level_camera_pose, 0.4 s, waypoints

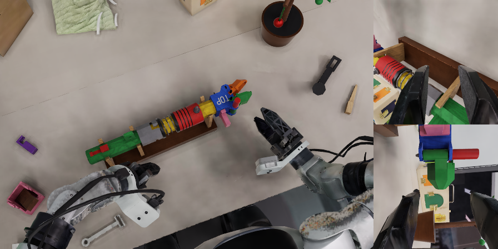R 163 850 281, -65 -1 76, 5 -100 2, 50. L -74 834 152, 46 82 34, -68 57 -46, 28. Camera 940, 0 96 30, 100 0 0
R541712320435499576505400502050 L482708288546582534432557454028

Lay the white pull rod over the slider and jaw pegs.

L470714276549581533467552421028
